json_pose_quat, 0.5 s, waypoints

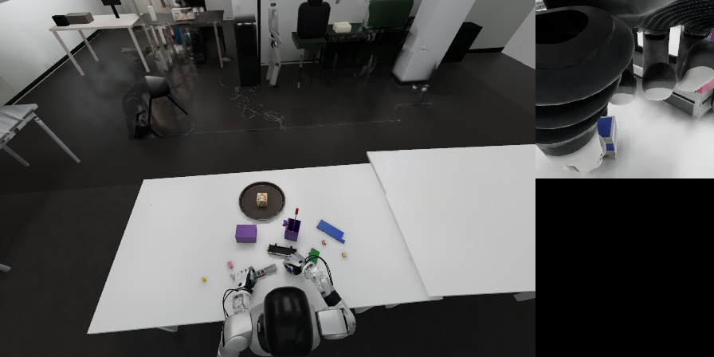R 239 -57 15, -14 22 -97, -82 -58 -1, 18, tips -6 -85 129, -7 -115 130, 4 -79 86, 19 -84 84, 33 -87 74. L 224 103 20, 30 -52 -80, 94 31 15, 18, tips -10 81 133, -13 112 133, -1 79 85, 14 83 83, 28 83 77. Camera -73 42 1062, 64 -2 -77, -6 -100 -2
{"right": {"position": [0.239, -0.057, 0.015], "rotation": [0.064, -0.880, 0.456, 0.113], "gripper": 0.018, "thumb": [-0.006, -0.085, 0.129], "index": [-0.007, -0.115, 0.130], "middle": [0.004, -0.079, 0.086], "ring": [0.019, -0.084, 0.084], "little": [0.033, -0.087, 0.074]}, "left": {"position": [0.224, 0.103, 0.020], "rotation": [0.291, 0.575, 0.755, -0.125], "gripper": 0.018, "thumb": [-0.010, 0.081, 0.133], "index": [-0.013, 0.112, 0.133], "middle": [-0.001, 0.079, 0.085], "ring": [0.014, 0.083, 0.083], "little": [0.028, 0.083, 0.077]}}

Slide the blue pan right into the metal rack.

{"right": {"position": [0.238, -0.058, 0.018], "rotation": [0.065, -0.879, 0.457, 0.117], "gripper": 0.000}, "left": {"position": [0.219, 0.101, 0.014], "rotation": [0.279, 0.576, 0.756, -0.137], "gripper": 0.000, "thumb": [-0.010, 0.080, 0.133], "index": [-0.013, 0.111, 0.133]}}
